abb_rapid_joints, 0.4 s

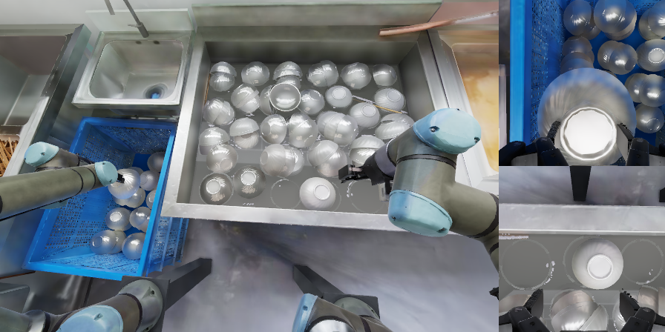R joints 72 -96 126 -120 -91 -18, 415 -330 126, -1 0 -100, 0 100 0, 84. L joints 110 -57 121 -153 -93 20, 427 608 -101, -1 -5 -100, 0 100 -5, 63. Camera 250 -44 726, 31 7 -95, 6 -100 -5
T_ROB_R: MoveAbsJ [71.5,-96.1,125.8,-120.1,-90.7,-17.6], vmax, fine, tool0;
T_ROB_R: g_MoveTo 83.7;
T_ROB_L: MoveAbsJ [109.6,-56.7,121.0,-153.5,-93.2,20.3], vmax, fine, tool0;
T_ROB_L: g_MoveTo 62.8;

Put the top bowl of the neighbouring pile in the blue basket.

T_ROB_L: MoveAbsJ [117.3,-37.7,109.8,-160.2,-94.8,28.0], vmax, fine, tool0;
T_ROB_L: g_MoveTo 22.9;
